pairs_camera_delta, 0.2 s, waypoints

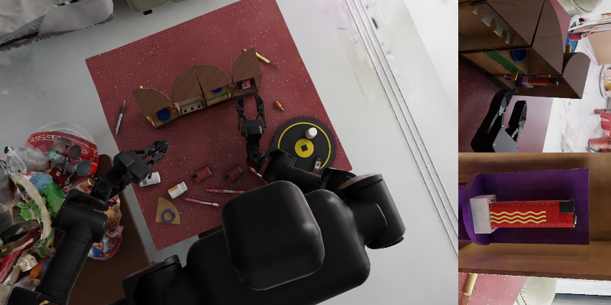R 74 -201 1325, -7 -96 26, 100 -7 0, 43. L -196 -21 1106, 64 -55 55, 69 71 -9, 0. Camera 1349, 0 -13 -99

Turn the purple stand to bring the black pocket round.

R: position x=-2 y=-14 z=+11 rotation rx=-1.0 ry=+0.4 rz=+1.9 grip=+1 | L: position x=+0 y=+0 z=+0 rotation rx=+0.0 ry=-0.1 rz=+0.0
